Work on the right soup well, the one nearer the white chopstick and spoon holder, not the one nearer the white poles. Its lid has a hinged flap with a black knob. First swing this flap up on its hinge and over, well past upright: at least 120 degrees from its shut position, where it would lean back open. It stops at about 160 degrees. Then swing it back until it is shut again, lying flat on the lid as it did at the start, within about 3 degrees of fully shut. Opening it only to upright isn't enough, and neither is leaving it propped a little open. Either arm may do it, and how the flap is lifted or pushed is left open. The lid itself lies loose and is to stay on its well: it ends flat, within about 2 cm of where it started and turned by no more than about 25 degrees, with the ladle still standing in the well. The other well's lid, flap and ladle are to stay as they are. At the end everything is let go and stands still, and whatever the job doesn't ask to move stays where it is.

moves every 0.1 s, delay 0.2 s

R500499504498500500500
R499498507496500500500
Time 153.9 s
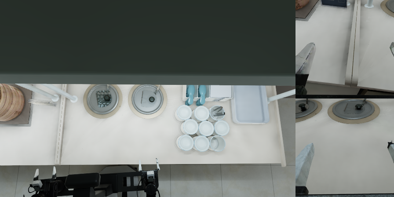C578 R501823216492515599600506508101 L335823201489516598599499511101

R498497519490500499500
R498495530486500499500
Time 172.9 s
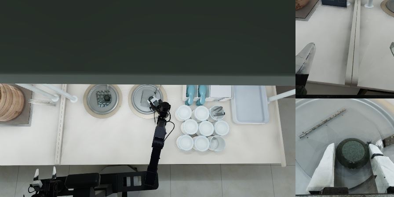C578 R504858324448542574580494560044 L335823201489516598599499511101

R500501500499500501519
R500500500499500500519
R500491501501500500513
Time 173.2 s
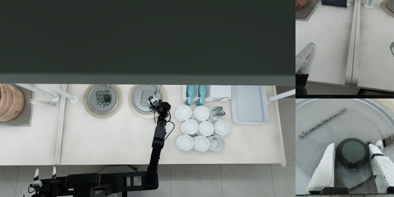C578 R504859324448543573580496560049 L335823201489516598599499511101

R500482502
R501467498
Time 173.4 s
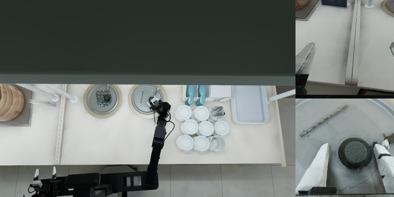C578 R504859323447544573580497560061 L335823201489516598599499511101

R501452496503500499500
R505444482504500499500
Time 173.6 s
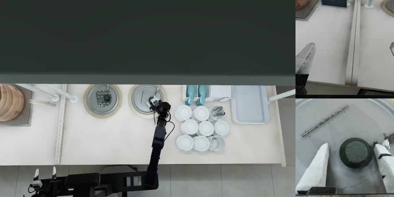C578 R504857322447546572580499560061 L335823201489516598599499511101

R509442469505500499500
R509460477504500498500
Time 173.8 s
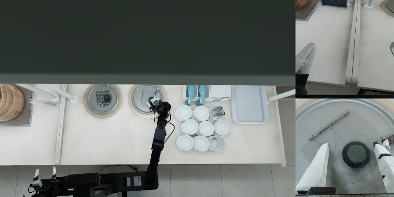C578 R504849320447545572580499560061 L335823201489516598599499511101

R507473493505501498500
R503486501504500499500
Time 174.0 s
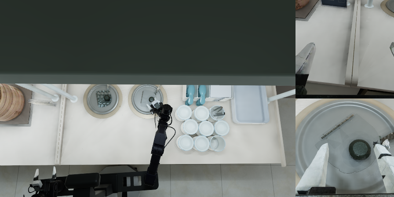C578 R505843313447545572580498560061 L335823201489516598599499511101

R501493501
R501495501
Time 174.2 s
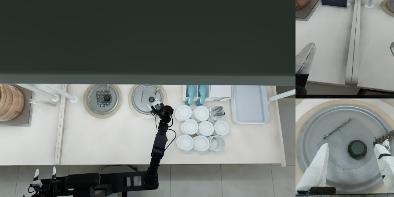C578 R506840314448544573580497560061 L335823201489516598599499511101

R501494501
R501495501
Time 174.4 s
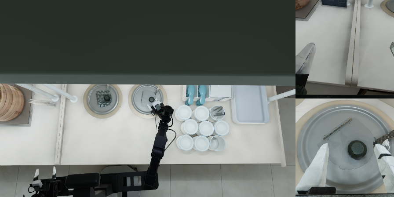C578 R506840313448544573580496560061 L335823201489516598599499511101

R501495501
R501495501
R501495501
R501495501
R501496501
R501496501
R501496501
R501496501
R501496501
R501497501
R501497501
hold
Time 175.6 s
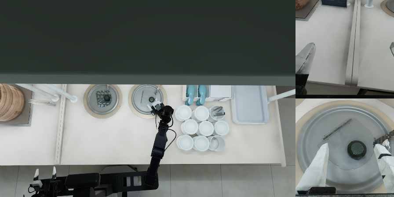C578 R506840314448544573580496560061 L335823201489516598599499511101

hold
hold
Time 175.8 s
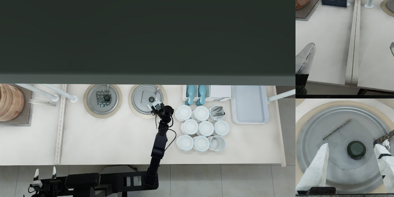C578 R506840314448544573580496560061 L335823201489516598599499511101

hold
hold
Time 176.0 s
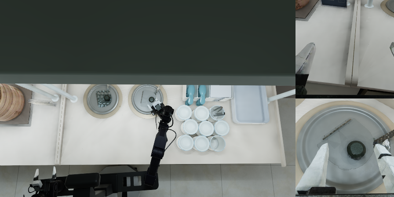C578 R506840314448544573580496560061 L335823201489516598599499511101

hold
hold
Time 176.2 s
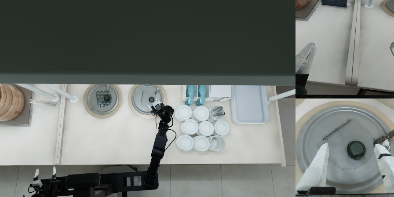C578 R506840314448544573580496560061 L335823201489516598599499511101

hold
hold
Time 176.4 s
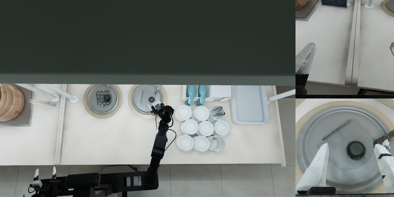C578 R506839314448544573580496560061 L335823201489516598599499511101

hold
hold
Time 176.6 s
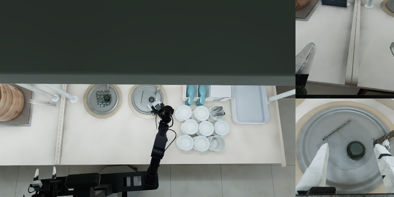C578 R506839314448544573580496560061 L335823201489516598599499511101

hold
hold
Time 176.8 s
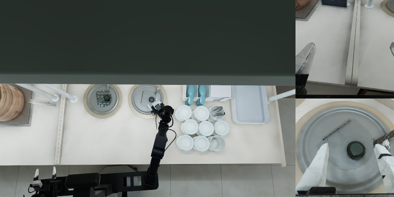C578 R506839314448544573580496560061 L335823201489516598599499511101

done
